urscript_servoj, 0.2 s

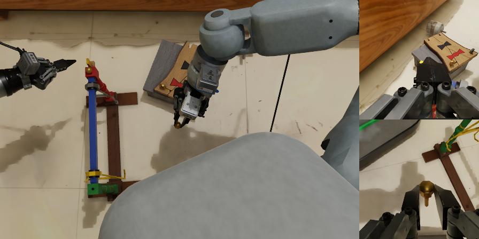R joints 27 35 -83 117 19 6 -55, 254 -56 356, -30 48 -82, 63 75 20, 18. L joints 0 -33 56 -70 -59 -13 59, 530 143 382, 13 -90 -41, -99 -14 0, 0. Camera 93 13 1203, 20 -9 -98, -41 -91 0
servoj([0.4638, 0.6098, -1.4513, 2.0365, 0.3375, 0.0995, -0.9589]) # right
rq_move(210) # right
servoj([0.0081, -0.5828, 0.9697, -1.2243, -1.0279, -0.2224, 1.0370]) # left
rq_move(255) # left

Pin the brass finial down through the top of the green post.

servoj([0.4487, 0.6483, -1.4306, 2.0394, 0.4253, 0.0458, -0.9353]) # right
rq_move(255) # right
